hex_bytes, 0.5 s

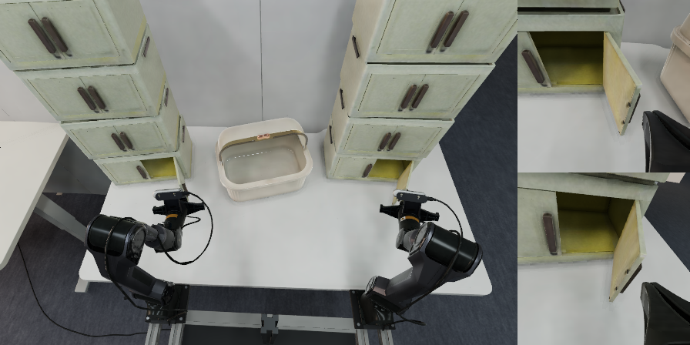R 478 881 446, 36 47 80, 93 -22 -29, 0. L -279 880 474, -5 45 89, 100 -4 7, 0. Camera 1024, -2 84 54, 100 2 0

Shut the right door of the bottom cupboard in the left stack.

8A08EF9D885180E780FFF8EB89BA398AB8487D7FFF
